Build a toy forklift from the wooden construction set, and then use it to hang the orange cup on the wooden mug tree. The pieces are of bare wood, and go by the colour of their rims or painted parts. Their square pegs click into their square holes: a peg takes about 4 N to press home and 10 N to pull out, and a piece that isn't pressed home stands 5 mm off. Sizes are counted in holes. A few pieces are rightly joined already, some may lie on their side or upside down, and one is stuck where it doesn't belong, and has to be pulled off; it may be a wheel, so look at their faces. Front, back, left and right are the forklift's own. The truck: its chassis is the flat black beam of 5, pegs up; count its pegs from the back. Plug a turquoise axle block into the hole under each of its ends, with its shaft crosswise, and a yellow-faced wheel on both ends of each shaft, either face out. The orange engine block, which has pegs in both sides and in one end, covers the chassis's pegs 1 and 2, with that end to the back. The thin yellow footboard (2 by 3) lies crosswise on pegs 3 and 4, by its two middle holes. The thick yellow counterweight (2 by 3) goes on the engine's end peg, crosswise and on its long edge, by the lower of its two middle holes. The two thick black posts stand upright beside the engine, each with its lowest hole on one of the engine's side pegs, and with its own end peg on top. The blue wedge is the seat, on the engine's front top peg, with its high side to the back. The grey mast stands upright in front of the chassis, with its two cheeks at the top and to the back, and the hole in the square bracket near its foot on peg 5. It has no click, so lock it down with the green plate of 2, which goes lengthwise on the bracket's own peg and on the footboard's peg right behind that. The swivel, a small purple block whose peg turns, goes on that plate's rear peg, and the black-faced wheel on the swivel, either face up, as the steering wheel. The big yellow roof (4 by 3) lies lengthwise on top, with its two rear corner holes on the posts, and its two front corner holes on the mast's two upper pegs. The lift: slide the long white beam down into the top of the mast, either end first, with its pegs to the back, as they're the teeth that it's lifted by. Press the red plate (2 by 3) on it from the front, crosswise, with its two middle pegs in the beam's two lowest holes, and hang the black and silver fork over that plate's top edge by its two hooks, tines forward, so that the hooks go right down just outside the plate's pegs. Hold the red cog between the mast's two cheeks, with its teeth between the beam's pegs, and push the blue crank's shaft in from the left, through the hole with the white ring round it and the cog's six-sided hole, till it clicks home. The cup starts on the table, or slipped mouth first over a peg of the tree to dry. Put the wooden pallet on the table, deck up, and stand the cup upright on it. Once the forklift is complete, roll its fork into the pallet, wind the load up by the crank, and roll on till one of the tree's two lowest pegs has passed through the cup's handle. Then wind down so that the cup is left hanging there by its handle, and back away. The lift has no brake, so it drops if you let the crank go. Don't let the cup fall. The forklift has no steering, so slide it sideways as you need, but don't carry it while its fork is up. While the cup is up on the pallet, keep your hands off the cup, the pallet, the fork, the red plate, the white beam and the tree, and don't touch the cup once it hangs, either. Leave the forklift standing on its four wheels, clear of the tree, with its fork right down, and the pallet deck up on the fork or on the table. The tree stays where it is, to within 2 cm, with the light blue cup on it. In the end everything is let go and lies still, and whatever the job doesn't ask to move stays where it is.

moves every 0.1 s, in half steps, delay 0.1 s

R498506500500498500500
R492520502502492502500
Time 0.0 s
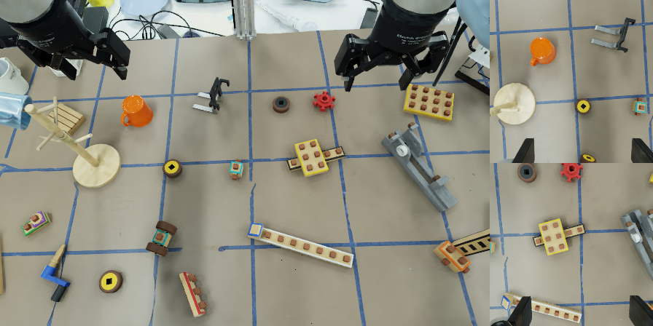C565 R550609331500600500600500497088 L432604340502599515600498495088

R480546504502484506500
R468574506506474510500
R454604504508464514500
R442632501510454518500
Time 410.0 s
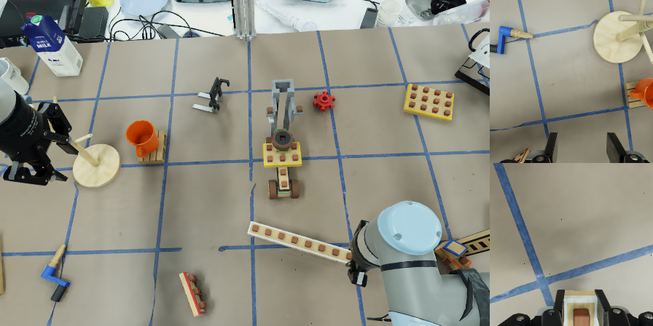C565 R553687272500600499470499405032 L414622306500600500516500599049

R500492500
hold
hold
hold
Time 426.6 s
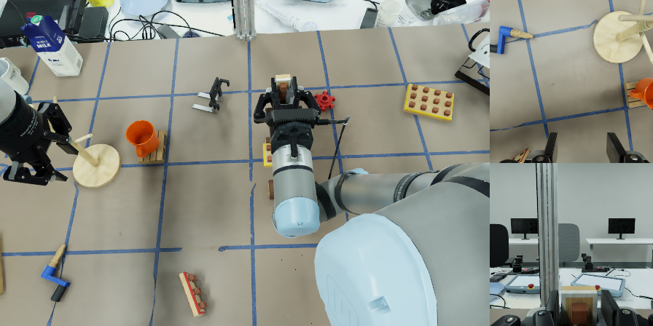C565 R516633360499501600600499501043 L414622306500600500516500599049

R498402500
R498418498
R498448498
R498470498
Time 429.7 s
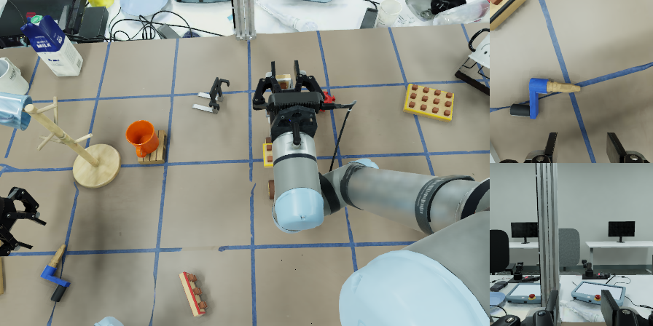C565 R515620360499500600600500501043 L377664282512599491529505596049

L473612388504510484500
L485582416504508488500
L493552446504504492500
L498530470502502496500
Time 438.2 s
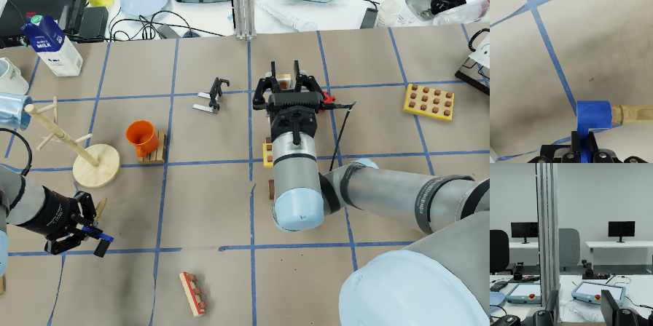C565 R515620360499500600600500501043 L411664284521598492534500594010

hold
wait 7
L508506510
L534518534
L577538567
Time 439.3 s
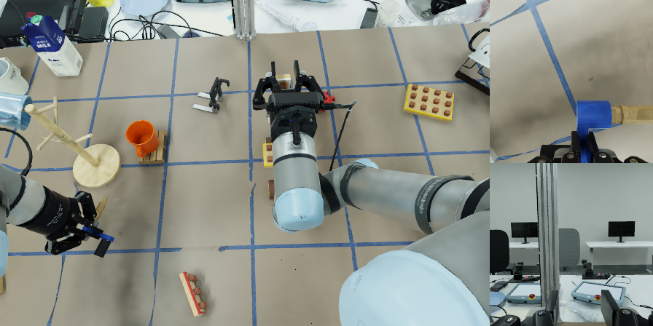C565 R515620360499500600600500501043 L412664285521598492534500594010

L629562599
L685586616
L661574592
L695590582
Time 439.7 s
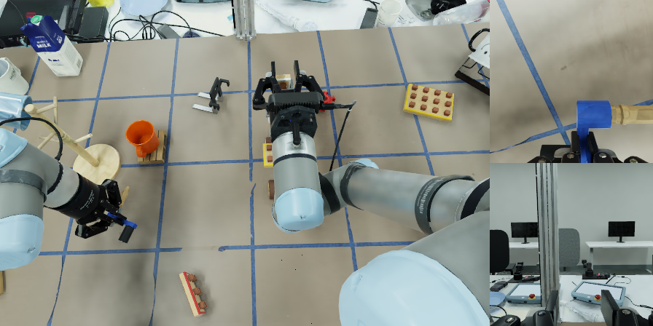C565 R515620360499500600600500501043 L424670295521598492534500594010

L715598562
L720602546
L692588528
L638564515
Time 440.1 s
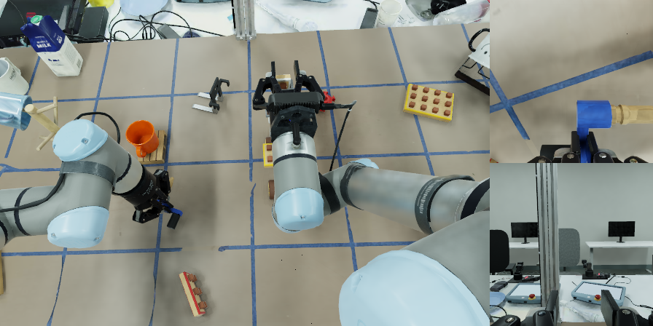C565 R515620360499500600600500501043 L448682303521598492534500594010

L586540505
L548520502
L526510502
L514504502
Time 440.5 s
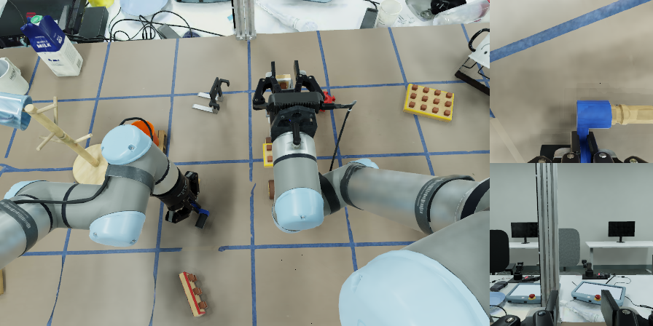C565 R515620360499500600600500501043 L460688304521598492534500594010

L508502502
L504500502
hold
hold
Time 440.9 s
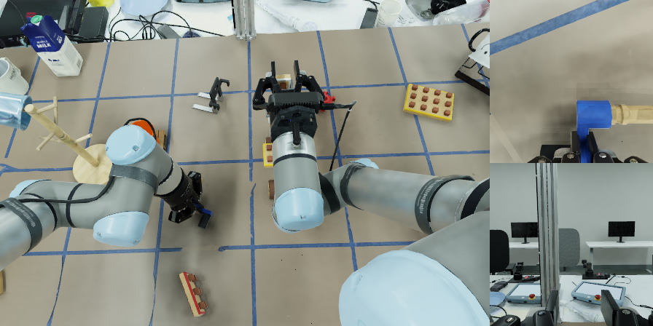C565 R515620360499500600600500501043 L462688304521598492534500594010

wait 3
L498502498
L500504500
L500506500500500502491
L500508500500498504491
L500510498
L500510498
L502510498500498504491
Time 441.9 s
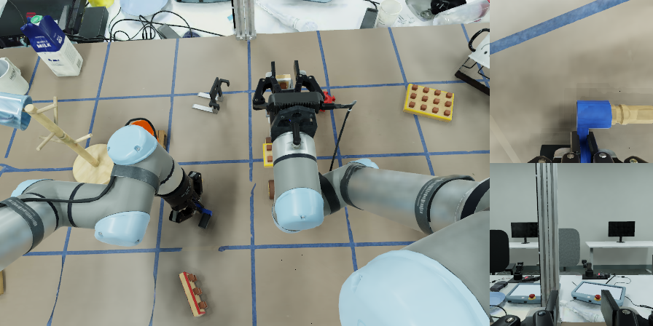C565 R515620360499500600600500501043 L462689304520598492533501594010

L502510498
L502510498500498506491
L502510498
L500510498
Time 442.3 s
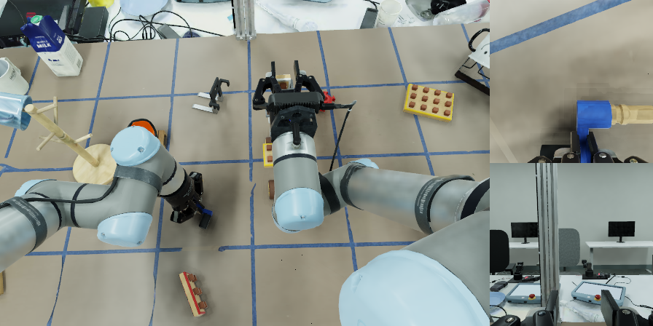C565 R515620360499500600600500501043 L462690304519598493533501595010

L500510498500498504490
L500508500
L502508498
L502510498
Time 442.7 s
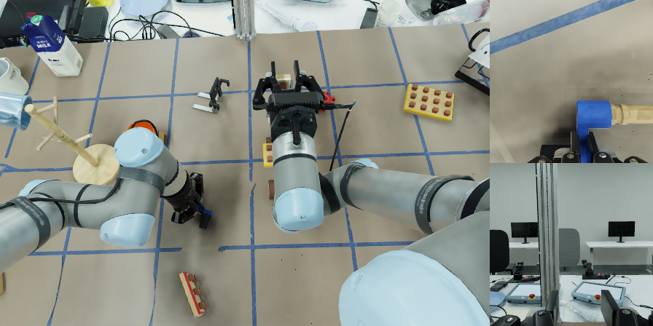C565 R515620360499500600600500501043 L462690304517598493532501595010

L502510498
L500510498
L500510498
L500510498
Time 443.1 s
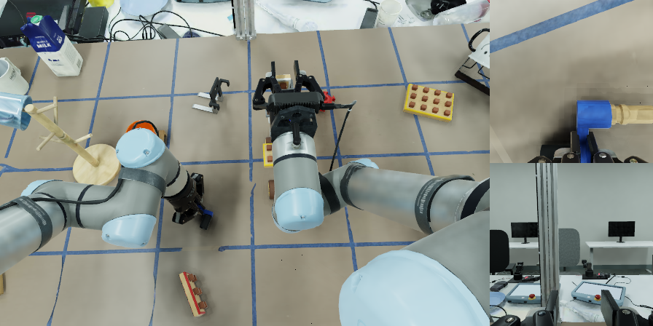C565 R515620360499500600600500501043 L462691305517598493532501595010

L500510498
L500500500
hold
hold
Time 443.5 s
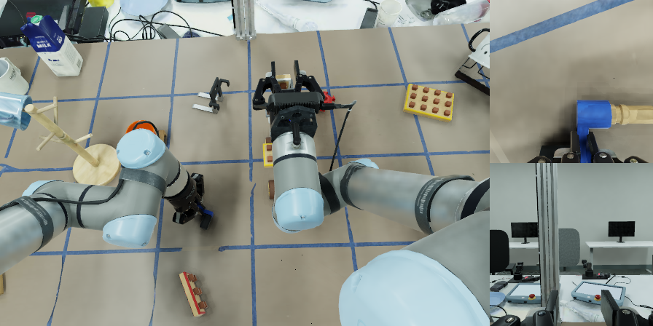C565 R515620360499500600600500501043 L462692305517598493532501595010

L500496500
L500496502
L500496502
L500496502
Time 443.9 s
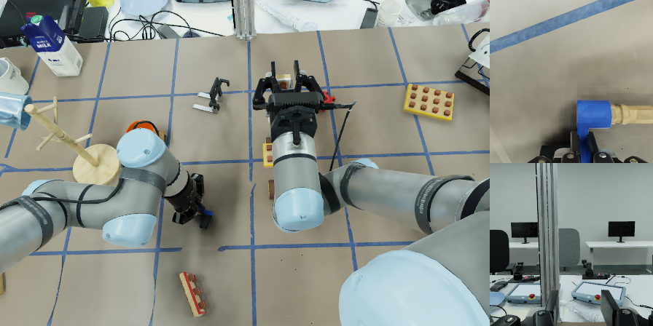C565 R515620360499500600600500501043 L462692305517598493532502595010

hold
hold
hold
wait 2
L500502500500500500514
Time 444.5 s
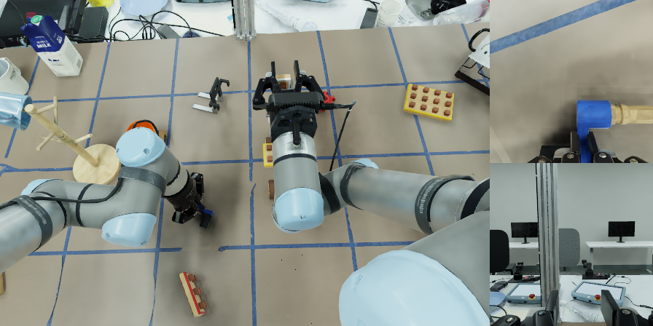C565 R515620360499500600600500501043 L462691305517598493532502595010

L500502500500500500512
L500502500500500500512
L500502498500500500512
L500502498500500500512
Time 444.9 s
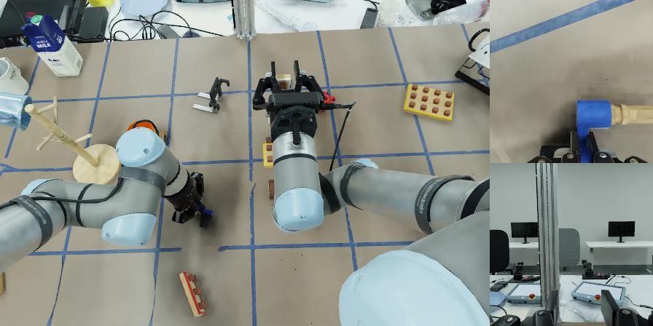C565 R515620360499500600600500501043 L462691305517598493532501595017

hold
hold
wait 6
L500454500
L500410500
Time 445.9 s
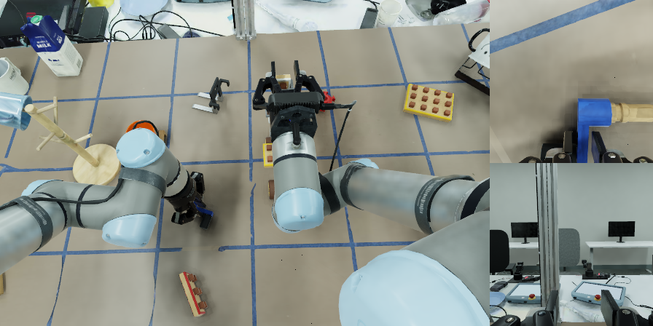C565 R515620360499500600600500501043 L462691305517598493532502595022

L500410502500500500540
L500426504502500500540
L500452502502500500540
L500474502502500500540
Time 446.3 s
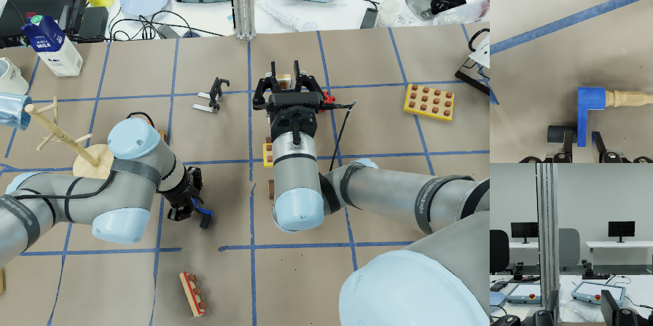C565 R515620360499500600600500501043 L462683304516598493532502595025

L500484502502500500540
L500490504500500500536
L500494504500500500520
L500498502500500500520
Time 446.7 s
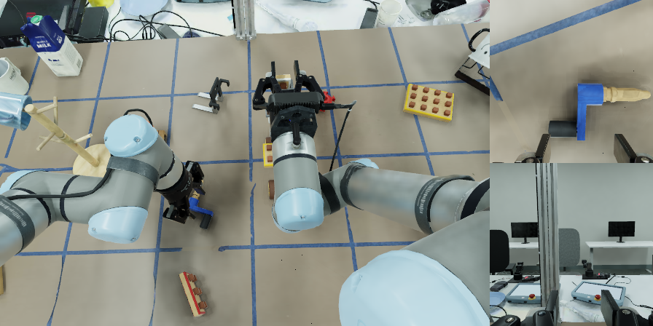C565 R515620360499500600600500501043 L462680304516598493532501595063

L500500502500500500517
L500502500500500500507
hold
hold
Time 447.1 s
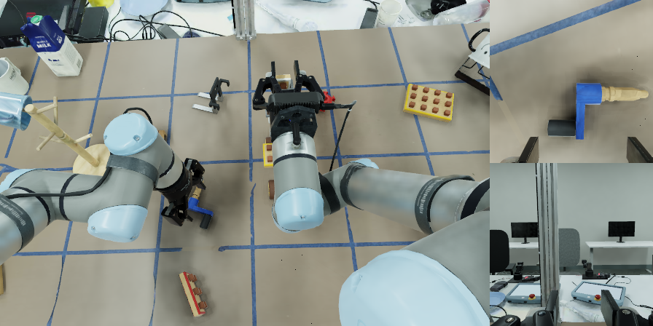C565 R515620360499500600600500501043 L462680305516598493532501595081

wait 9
L502498508502502498500
L510492530504510498500
L523484564510522494500
L537474608516538492500
L555468645522552490500
L570462679528566488500
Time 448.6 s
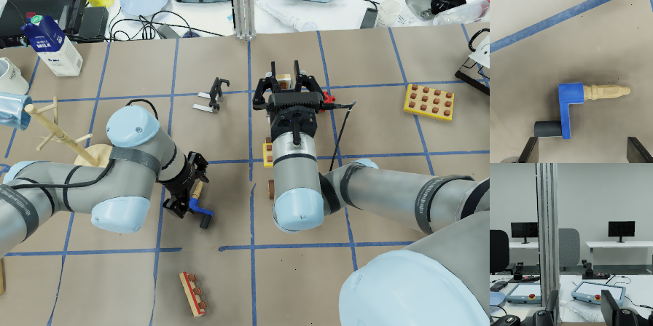C565 R515620360499500600600500501043 L464679311518598495539498592081

L584460705534576488500
L594460721538584488500
L604462729542590490500
L608466729544592490500
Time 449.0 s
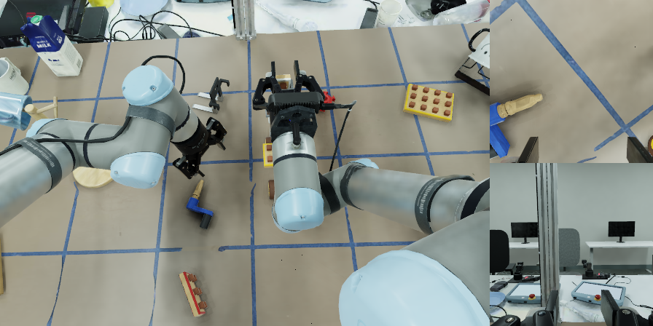C565 R515620360499500600600500501043 L473674334522597501564484575081

L612470721544590492500
L610476705544586492500
L604480685540580494500
L592484657536570496500
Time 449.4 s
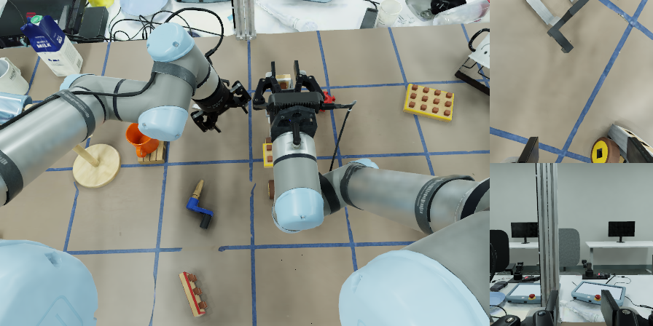C565 R515620360499500600600500501043 L486671361528596509586471542081

L577488627532558498500
L557492591524544498500
L539494558516528498500
L522496534510516500500
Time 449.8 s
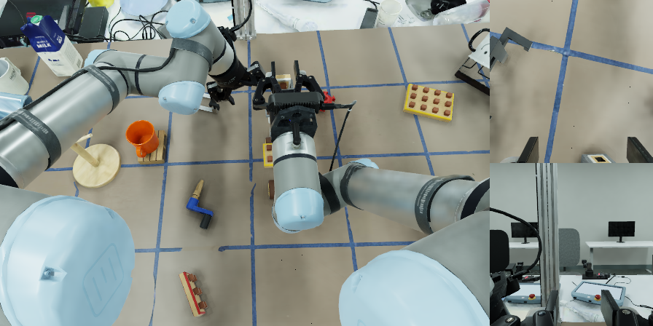C565 R515620360499500600600500501043 L495670377532594514593466515081

L512496518504508500500
L508498510
L504498506
L502498504
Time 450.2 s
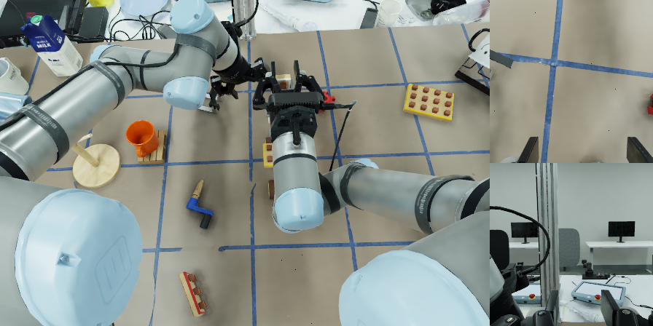C565 R515620360499500600600500501043 L497670380533593515593465510081

hold
hold
hold
L502500500502502500500
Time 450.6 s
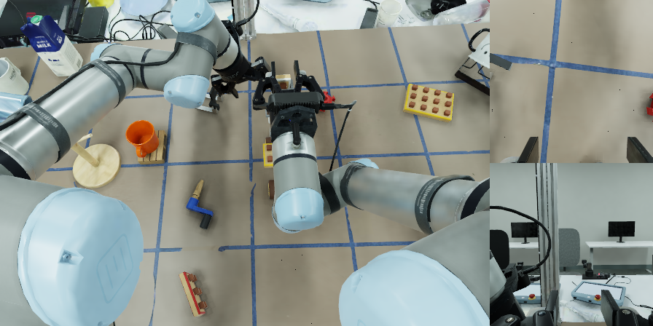C565 R515620360499500600600500501043 L498669380533593515593465509081

L506502502502506498500
L514504504504514498500
L522508506504524498500
L532512510506534498500
L540514514508544496500
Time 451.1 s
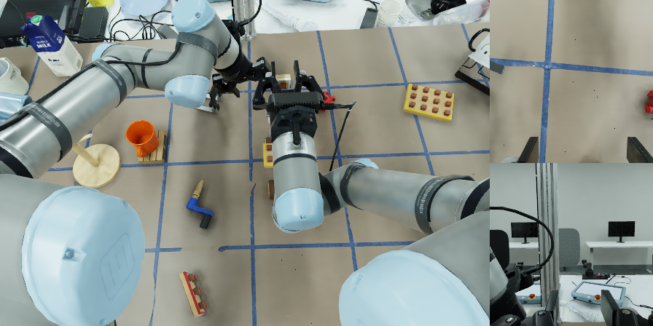C565 R515620360499500600600500501043 L499670381535593514593465504081

L548518516512552494500
L556520517514560494500
L562522519518568492500
L568524519520574490500
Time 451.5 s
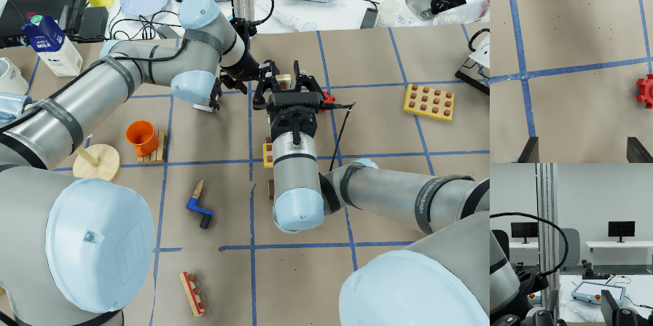C565 R515620360499500600600500501043 L504672383539591511591463483081

L574526519522580488500
L576528519524584486500
L580530517528586484500
L582530515530586482500
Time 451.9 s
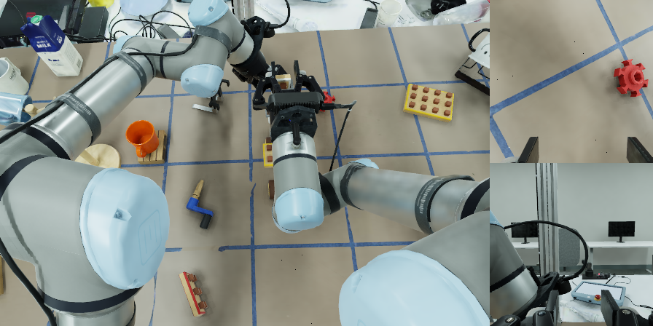C565 R515620360499500600600500501043 L513675385546589505579462451081

L582530513532586480500
L582530513534586478500
L580530511536586476500
L578530509538584476500
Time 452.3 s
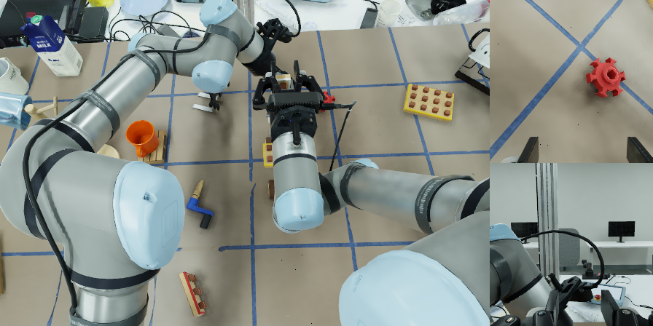C565 R515620360499500600600500501043 L523678387553585498552465422081

L576528507538580474500
L572526503538576474500
L568526501538570474500
L564524501536564474500
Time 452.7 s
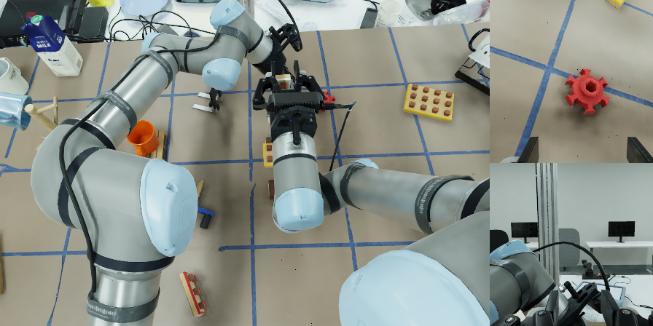C565 R515620360499500600600500501043 L532682388560579491519475405081

L558522499534558476500
L552520499530552478500
L544516498528546480500
L536514498524538482500
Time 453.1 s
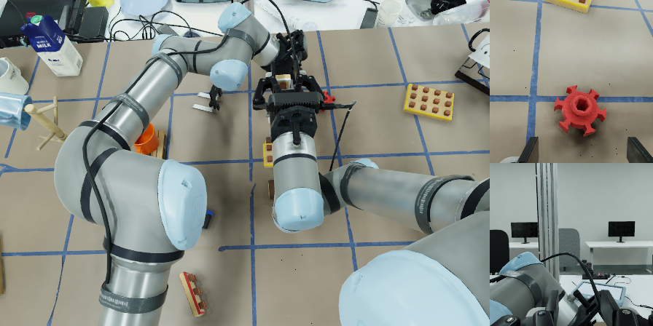C565 R515620360499500600600500501043 L539684388565574486492488401081

L528512498520530486500
L520508498514522490500
L514506498508514494500
L508504500504508496500
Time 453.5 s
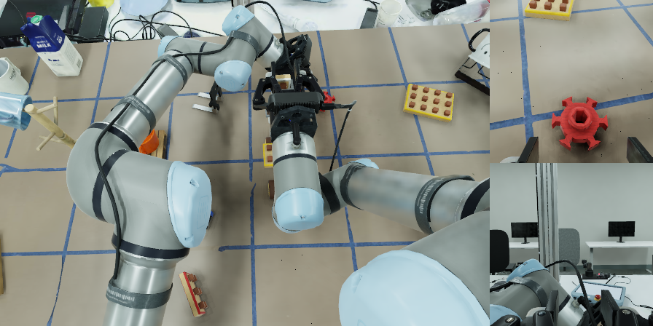C565 R515620360499500600600500501043 L543686388568571483478498402081

L504502500
hold
hold
hold
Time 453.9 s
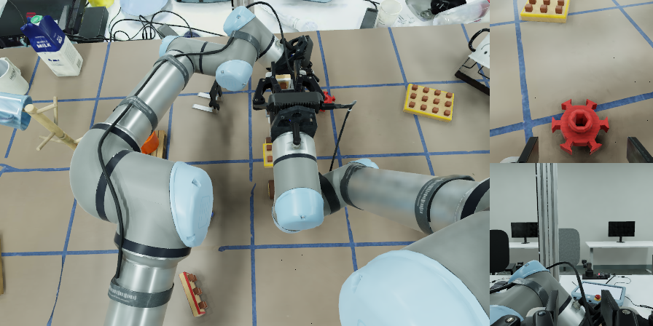C565 R515620360499500600600500501043 L544686388568571483476500403081

hold
L504506498
L510510498
L516516496
L520518494
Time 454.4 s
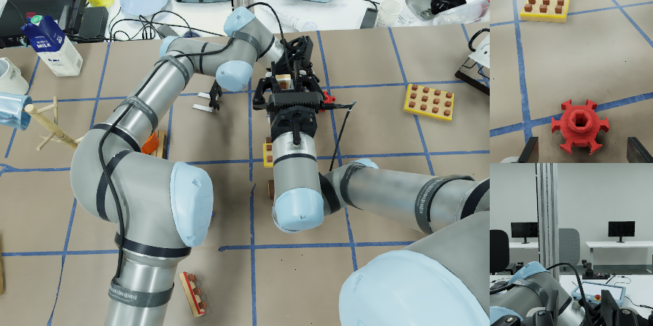C565 R515620360499500600600500501043 L544687388569571482475500403081

L520518496
L518516496
L516516496
L516514496
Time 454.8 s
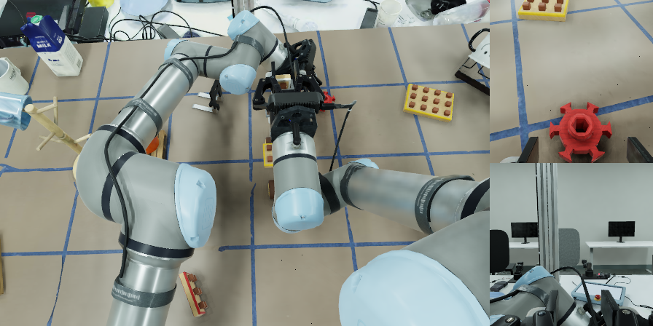C565 R515620360499500600600500501043 L547689387569571482475500403081

L514514496
L514512498
L512510498
L510510498
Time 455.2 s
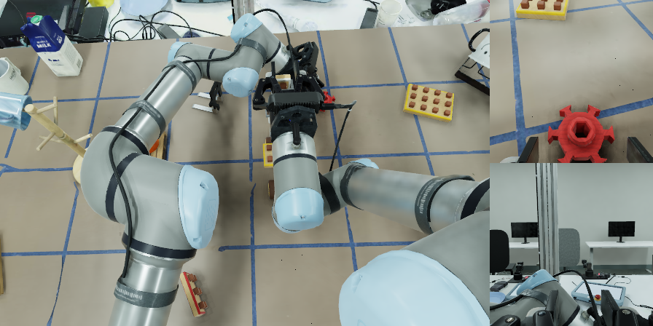C565 R515620360499500600600500501043 L548690387569571482475500403081

L510510498
L508508498
L508508498
L508506498
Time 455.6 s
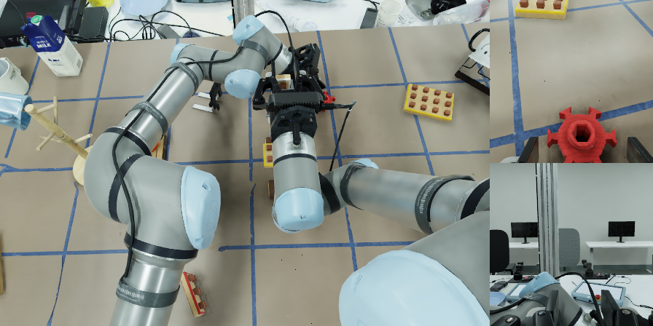C565 R515620360499500600600500501043 L549692386569571482475500403081

L506506498
L506506498
L506506498
L506506500
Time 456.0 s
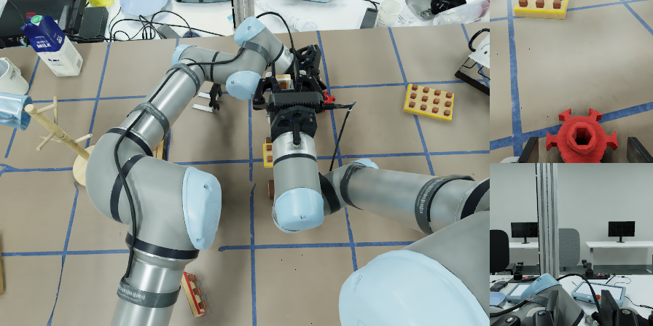C565 R515620360499500600600500501043 L550692386569571482475500403081

L506506500
L506506500
L506506500
L506506498
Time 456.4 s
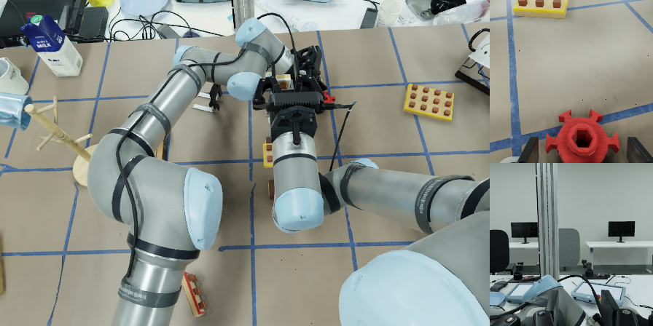C565 R515620360499500600600500501043 L551693386569571482475500403081

L506506498
L504504498
hold
hold
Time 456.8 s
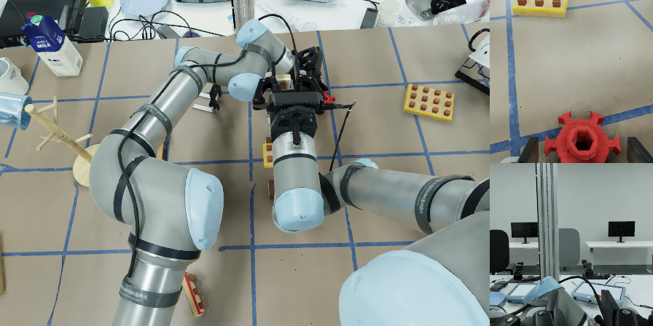C565 R515620360499500600600500501043 L552694386569571482475500403081

hold
hold
L500502500500498500460
L500502500500498500460
L500502500500498500460
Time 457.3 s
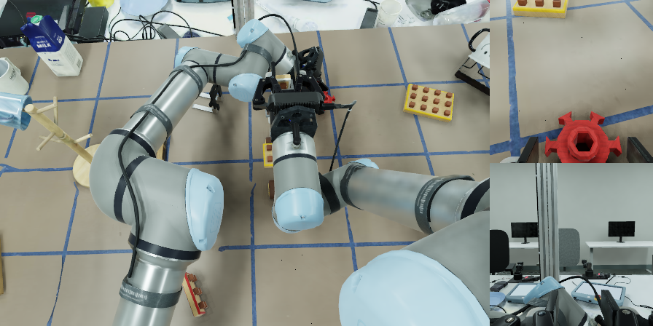C565 R515620360499500600600500501043 L552694386569571483476500403081

hold
L500496500500500500460
L500494500500500500460
L500494500500500500460
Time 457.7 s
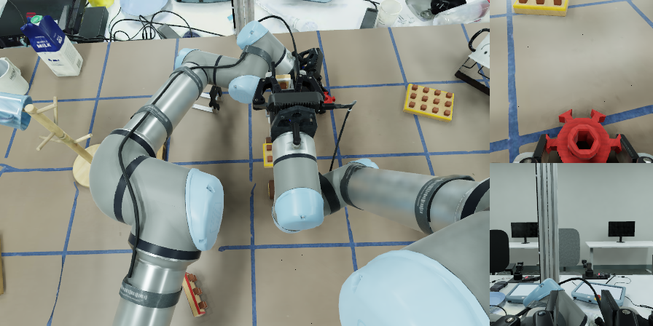C565 R515620360499500600600500501043 L552695386569571483476500403064

L500494500500500500460
L500496500
hold
hold
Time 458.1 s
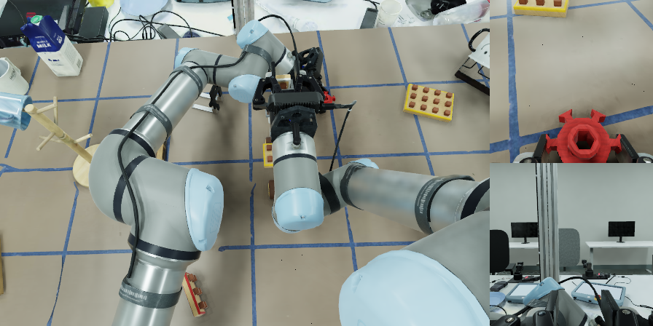C565 R515620360499500600600500501043 L552694386569571483476499403064

hold
L500466500
L500430500500502500490
L480396506
L462372512
L442358517
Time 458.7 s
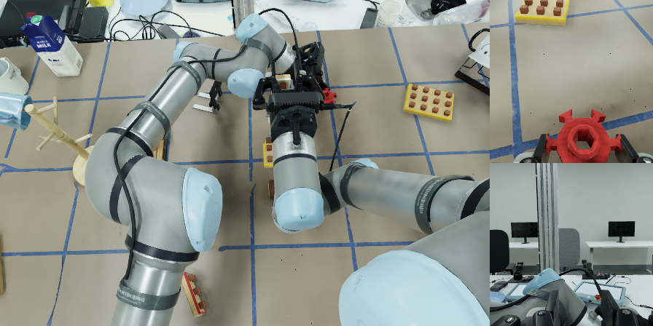C565 R515620360499500600600500501043 L551687385568571482476499403064

L428354523
L422352523
L420350523
L418350523
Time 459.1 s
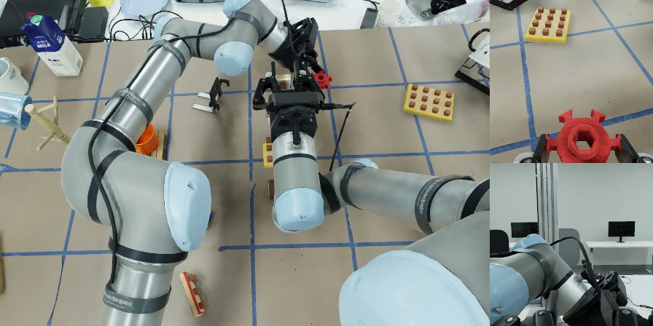C565 R515620360499500600600500501043 L544670388568571482475499403064

L418348523
L418348523
L418348523
L436384517
